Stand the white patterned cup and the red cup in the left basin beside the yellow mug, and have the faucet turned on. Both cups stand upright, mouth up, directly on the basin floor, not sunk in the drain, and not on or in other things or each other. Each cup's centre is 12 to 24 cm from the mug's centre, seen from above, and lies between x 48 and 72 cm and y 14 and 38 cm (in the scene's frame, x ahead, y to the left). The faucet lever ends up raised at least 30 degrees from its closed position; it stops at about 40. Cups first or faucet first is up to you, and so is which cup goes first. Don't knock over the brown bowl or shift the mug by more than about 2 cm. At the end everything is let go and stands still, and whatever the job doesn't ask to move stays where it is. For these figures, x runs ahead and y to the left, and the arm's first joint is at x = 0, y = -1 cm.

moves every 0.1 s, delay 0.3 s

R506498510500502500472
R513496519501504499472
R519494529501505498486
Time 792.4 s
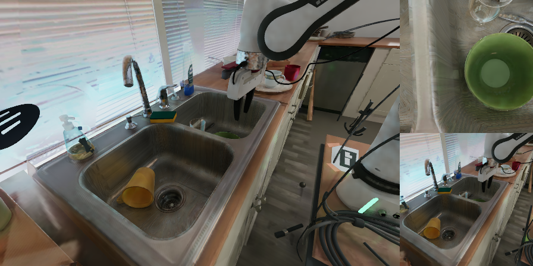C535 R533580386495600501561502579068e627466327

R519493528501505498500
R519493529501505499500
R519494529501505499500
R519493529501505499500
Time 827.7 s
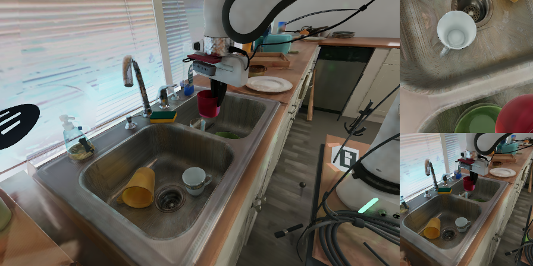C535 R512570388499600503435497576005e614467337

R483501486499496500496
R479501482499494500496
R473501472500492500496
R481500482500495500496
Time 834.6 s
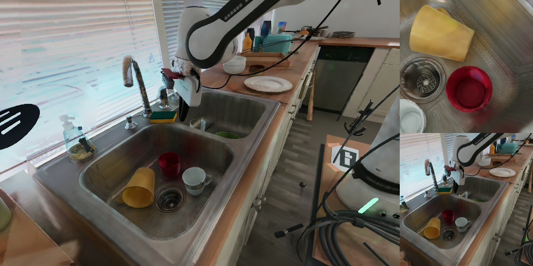C535 R478584391477597493467499595005e593475354

R502489529499518507500
R502490530500517507500
R502491528501516507500
R502495517501510504500
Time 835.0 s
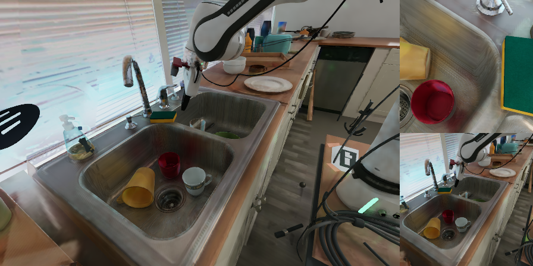C535 R479579404466594498494500600005e596474354

R502495512501508503500
R501494515500510504500
R503494518501510504500
R502497513501507502500
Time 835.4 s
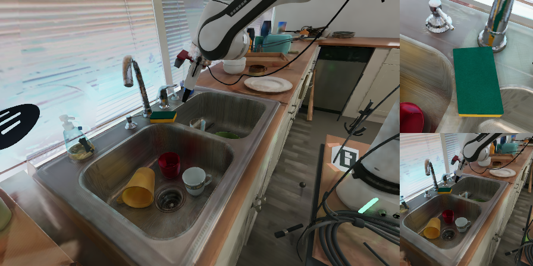C535 R479576414459591507514499599005e597474354

R501497509501505502500
R501497508501505502500
R501498507501504502500
R501498506501504501500
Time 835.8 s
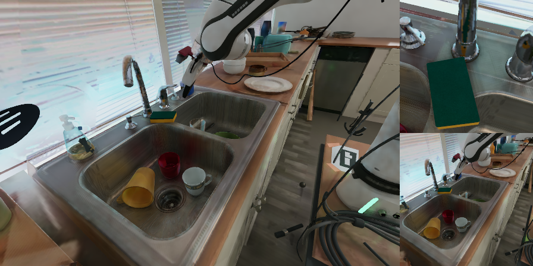C535 R479574421456589513527500596005e598474355

R501498506501504501500
R502498507501504501500
R501499505
R501500502
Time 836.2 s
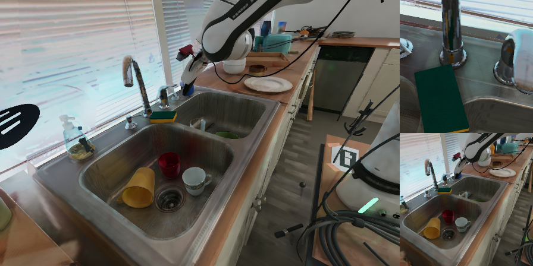C535 R479573424454587516533500594005e598474355

hold
hold
hold
hold
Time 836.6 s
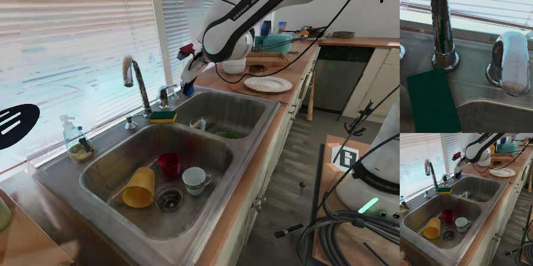C535 R480572425454587518536499593005e597474355

R494502505
R487503509
R479501514
R477498515
R479491514
R480488512
R480487512
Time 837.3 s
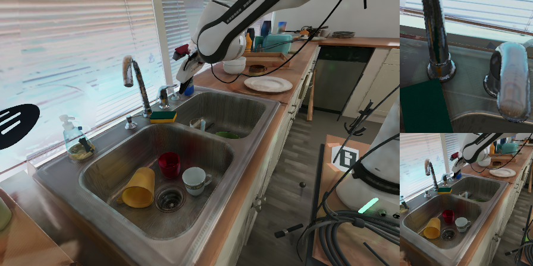C535 R474572429454587518536499593005e594477358

R479488512
R480488513
R480487513
R484490510
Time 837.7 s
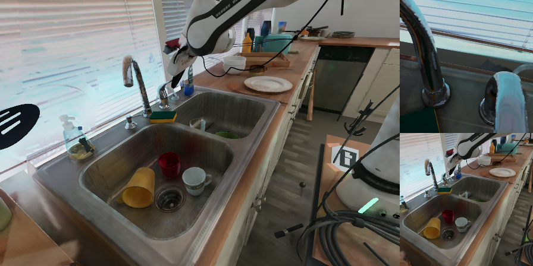C535 R466567435454587518536499593005e589480362

R488494507
R495498503
R498499501
hold
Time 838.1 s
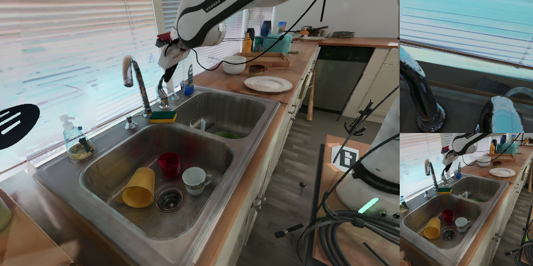C535 R459563439454587518536499593005e585484365

hold
R509502495
R518504490
R526502486500500501540
R526499486500500501540
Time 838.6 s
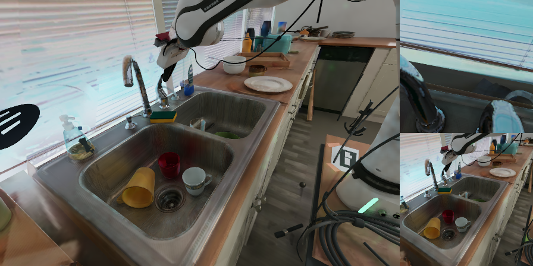C535 R458563440454587518536499593005e585484365

R522499488500500500540
R517501490500500500529
R512501492500499501516
R508500495500499501505
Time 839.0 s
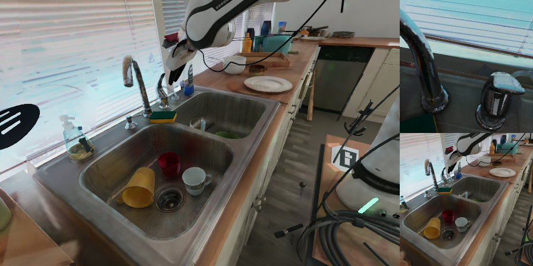C535 R468563435454587519536499593045e591479360

R507499496
R507499496
R508500495
R507499496
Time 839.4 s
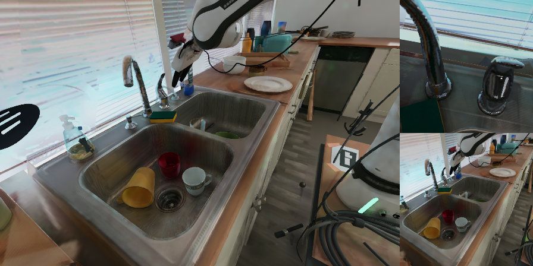C535 R472563432454587519536499593067e595476358

R507500496
R507500496
R505500497
R502499498
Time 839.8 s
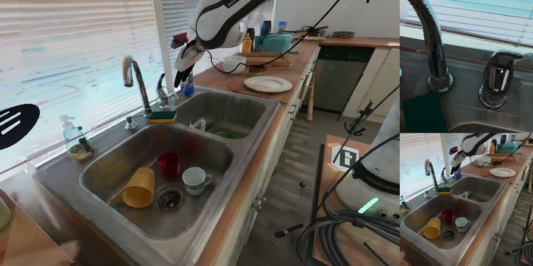C535 R475563430454587519536499593067e596475356

hold
hold
hold
hold
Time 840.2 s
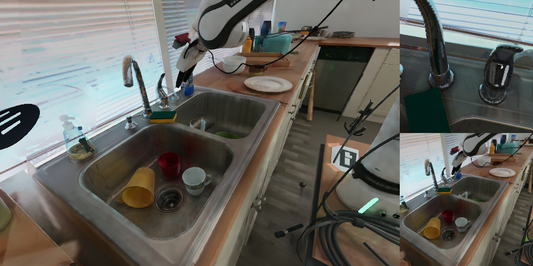C535 R476563429454587519536499593067e598474355

hold
hold
hold
hold
hold
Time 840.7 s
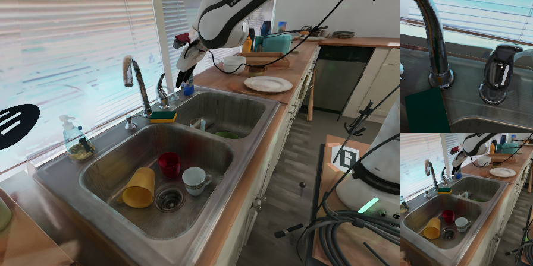C535 R476563429454587518536499593067e598474355

hold
hold
hold
hold
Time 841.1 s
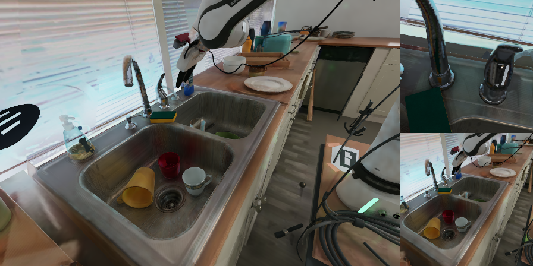C535 R476563429454587518535499593067e598474355

done
